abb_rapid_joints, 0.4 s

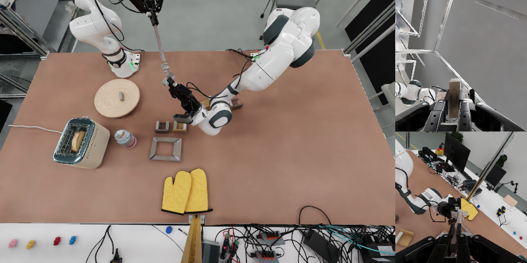R joints 23 -57 34 -143 -3 141 10, 258 -132 547, 78 29 -56, 56 -73 40, 8. L joints -21 56 -25 -86 -110 72 48, 409 -95 406, -34 -58 74, 38 64 67, 17. Camera 828 28 931, -35 -1 -94, 0 100 -1
T_ROB_R: MoveAbsJ [23.3,-57.3,34.0,-143.0,-2.7,140.9,9.7], vmax, fine, tool0;
T_ROB_R: g_MoveTo 8.2;
T_ROB_L: MoveAbsJ [-21.5,55.6,-25.0,-85.8,-110.2,72.1,48.0], vmax, fine, tool0;
T_ROB_L: g_MoveTo 17.3;

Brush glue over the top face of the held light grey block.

T_ROB_R: MoveAbsJ [24.5,-57.7,35.6,-141.9,-1.5,138.1,11.7], vmax, fine, tool0;
T_ROB_R: g_MoveTo 0.0;
T_ROB_L: g_MoveTo 0.1;
